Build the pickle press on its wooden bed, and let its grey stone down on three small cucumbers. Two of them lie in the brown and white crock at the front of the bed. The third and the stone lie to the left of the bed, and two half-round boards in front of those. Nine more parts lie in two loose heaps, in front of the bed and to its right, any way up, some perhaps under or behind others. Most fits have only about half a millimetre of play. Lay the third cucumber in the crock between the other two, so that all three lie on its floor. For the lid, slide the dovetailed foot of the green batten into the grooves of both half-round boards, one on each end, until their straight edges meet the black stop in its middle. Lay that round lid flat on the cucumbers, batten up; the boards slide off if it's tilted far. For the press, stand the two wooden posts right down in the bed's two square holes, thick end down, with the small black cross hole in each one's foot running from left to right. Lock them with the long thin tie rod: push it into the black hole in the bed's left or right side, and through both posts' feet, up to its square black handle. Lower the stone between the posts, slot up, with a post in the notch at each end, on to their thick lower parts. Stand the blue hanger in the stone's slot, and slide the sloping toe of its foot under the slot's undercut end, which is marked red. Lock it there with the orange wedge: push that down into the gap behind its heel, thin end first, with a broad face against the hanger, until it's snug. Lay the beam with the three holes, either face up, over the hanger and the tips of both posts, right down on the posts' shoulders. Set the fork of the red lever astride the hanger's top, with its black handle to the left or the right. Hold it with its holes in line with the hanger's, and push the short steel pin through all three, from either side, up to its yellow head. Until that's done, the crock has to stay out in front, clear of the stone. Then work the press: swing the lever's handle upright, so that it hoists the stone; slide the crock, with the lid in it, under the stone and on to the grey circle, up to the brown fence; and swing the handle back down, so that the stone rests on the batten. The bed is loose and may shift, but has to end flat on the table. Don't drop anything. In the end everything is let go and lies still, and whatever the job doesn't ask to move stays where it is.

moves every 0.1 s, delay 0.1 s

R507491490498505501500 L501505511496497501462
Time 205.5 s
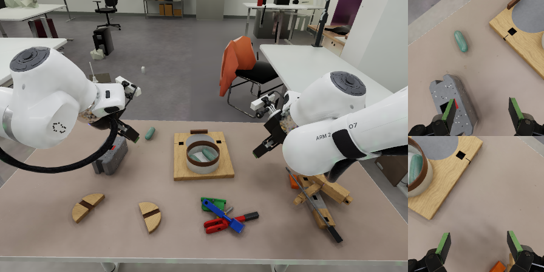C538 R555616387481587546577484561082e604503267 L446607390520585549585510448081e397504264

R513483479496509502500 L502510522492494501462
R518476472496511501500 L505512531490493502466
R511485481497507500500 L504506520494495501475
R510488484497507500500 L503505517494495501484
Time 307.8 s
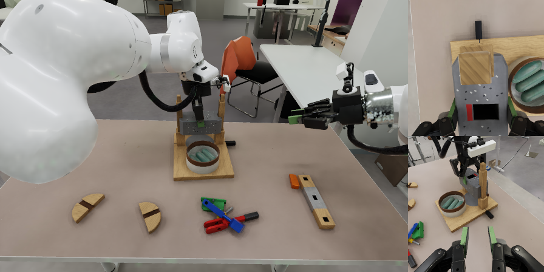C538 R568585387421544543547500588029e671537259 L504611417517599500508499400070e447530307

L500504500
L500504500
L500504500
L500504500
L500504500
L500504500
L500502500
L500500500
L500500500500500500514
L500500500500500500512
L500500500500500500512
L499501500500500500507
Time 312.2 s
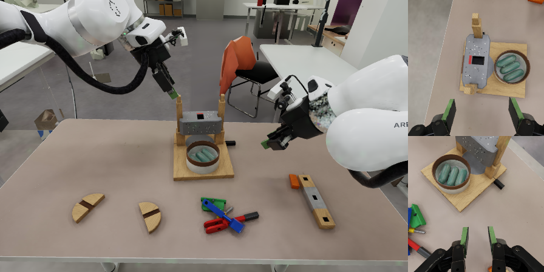C538 R549598373461579546562486577029e628508250 L482578407547587514523503403081e405507289

R486509489497506488500 L477498488504496490500
R486508490497505489500 L481500487504497491500
R486508492498505489500 L476501485503497491500
R487509490497506487500 L477502486504495489500
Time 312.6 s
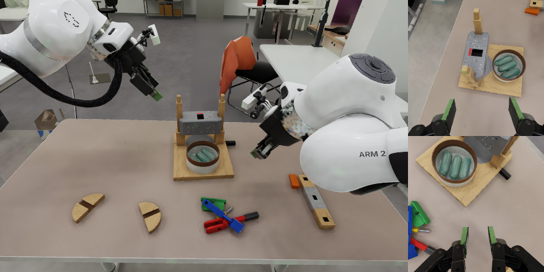C538 R544602368478587544565479573029e613506247 L471577402559578521529503404081e383507282

R484508489498506489500 L482504487504496491500
R485506492498506490500 L478505485504497490500
R487510491497506487500 L477504487504495489500
R483508490497505489500 L480506487504496490500
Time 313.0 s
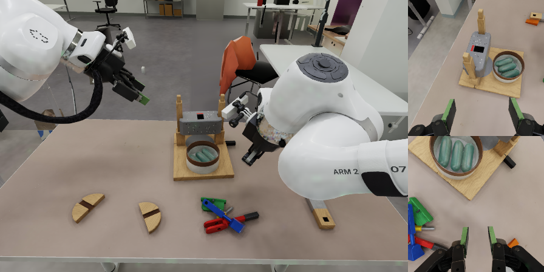C538 R538606364496591542566471569029e606505248 L463577398567568528536503407081e370510276

R484506493497505491500 L479510485504497491500
R488508492497506488500 L479511488504496490500
R484508489498505489500e480498516 L481512488503497490500
R483507491498505490500e480499521 L479513485503497490500
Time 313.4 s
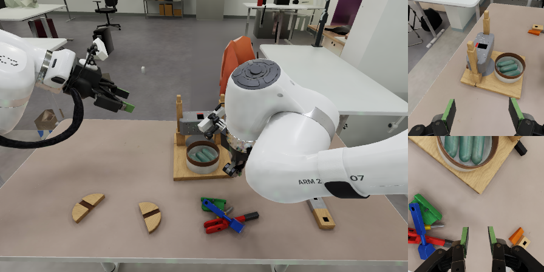C538 R530611358516592536566463566029e597504257 L452582392576554536542501409081e353519270

R487509491497506488500 L477512488504496489500
R483509490497505489500 L480513487504496491500
R480507491497505488500 L491507491503499495500
R482510488497507485500
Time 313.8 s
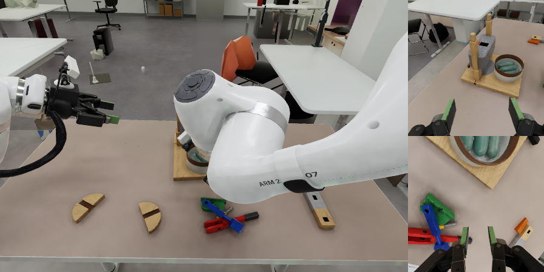C538 R525615354533590529564456563029e589505273 L444586388580543542547500412081e340529265

R474514483496508483500 L504500502
R474513486495508484500 L502501500
R478511488496507485500
R480507488498506487500
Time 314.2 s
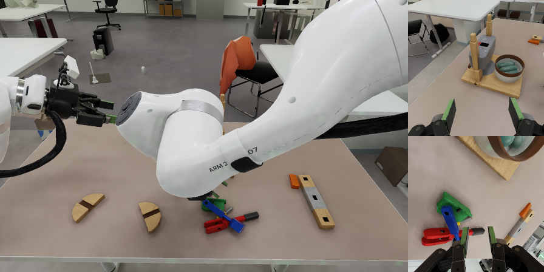C538 R516621347554582519560447560029e581511297 L445586389580544542546500411081e340529265

R484504491499505490500
R491501496499503495500
R493502497499502495500
R494502496499502495500
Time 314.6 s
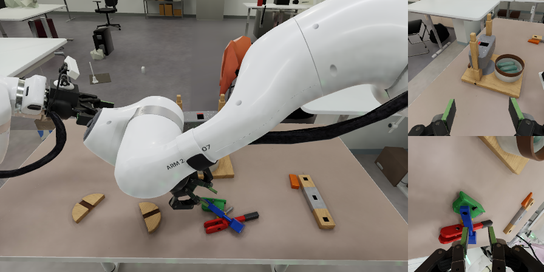C538 R511623344565575513556441558029e570523310 L445586389580544542546500411081e340530265

R491504494499502494500
R492503497499502496500
R494501498499502496500
R494502497499502497500
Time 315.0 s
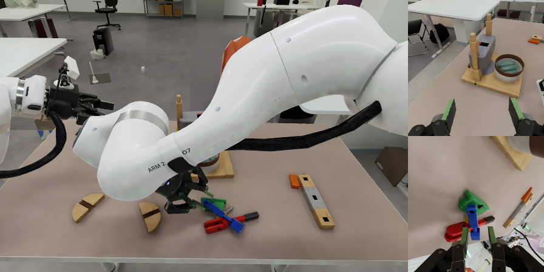C538 R508625342571570509553439558029e565528313 L445586388580544542546500411081e340530265

R494503496499502496500
R495502496499501497500
R496500498 Le504496499
Le504496499
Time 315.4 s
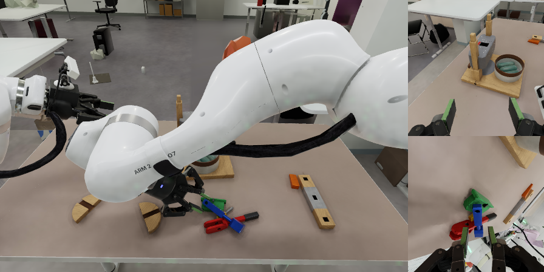C538 R507626340574567507552437558029e561532314 L445586388580544542546500411081e340529265

hold
hold
hold
hold
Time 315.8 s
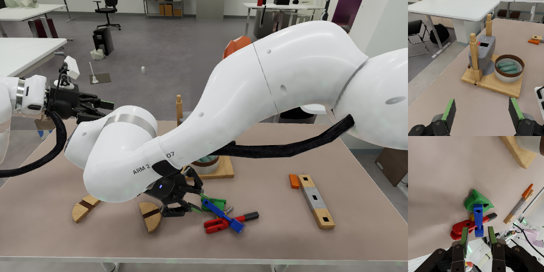C538 R506626340574567507552437558029e561532314 L445586388580544542546500411081e341529265

hold
hold
hold
hold
R508507501
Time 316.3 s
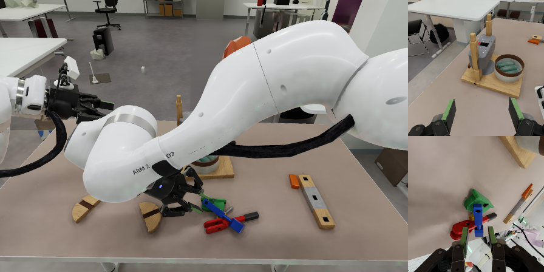C538 R506626340574567507552437558029e562531314 L445586388580544542546500411081e341529265

R515514502
R520519502
R518517502
R513512501
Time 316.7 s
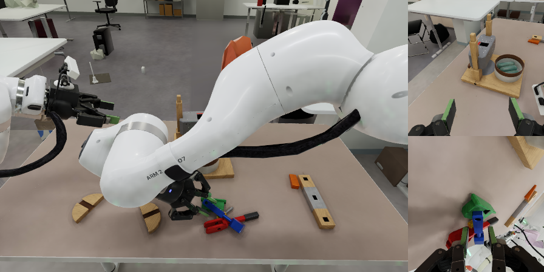C538 R513632341574567507552437558029e564530315 L445586388580544542546500411081e341529265

R510509501
R505505501
R502502501
R499500500501500500471
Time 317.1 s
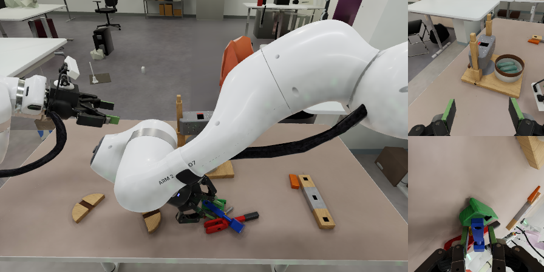C538 R516634341574567507552437558029e566529315 L445586388580544542546500411081e341529265

R499500500501500500471
R499500500500500500475
R500500501500500500484
R500500501500500500484
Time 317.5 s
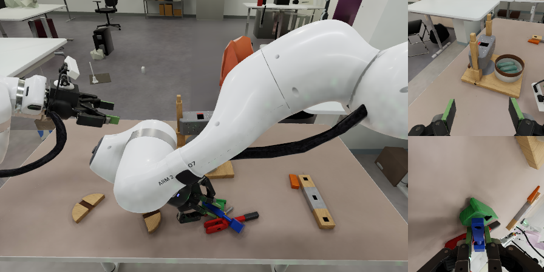C538 R515634341574567507552437558016e566529314 L445586388580544542546500411081e341529265

R500500500500500500484
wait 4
R500492500
R500483500
R500473500
R501471499
R501483499
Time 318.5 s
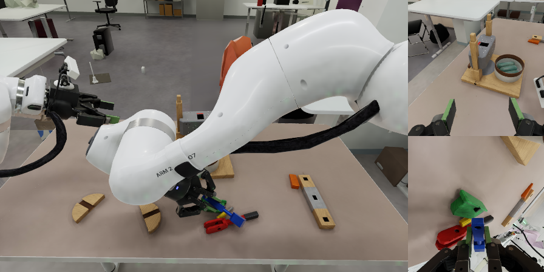C538 R515625342574567508552437558016e567527313 L445586388580544542546500411081e341529265

R501496499
R501503499
hold
hold
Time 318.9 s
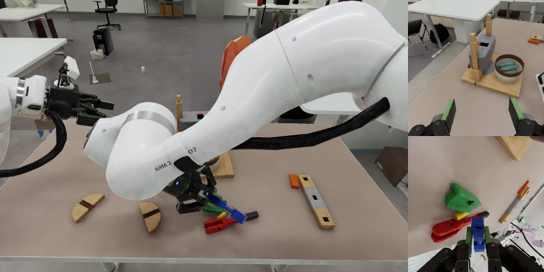C538 R515624341574567507552437558016e568524311 L445586388580544542546500411081e341529265

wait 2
R499481507503501503490
R498462514506501507490
R497449517507500508490
R498454515506500507490
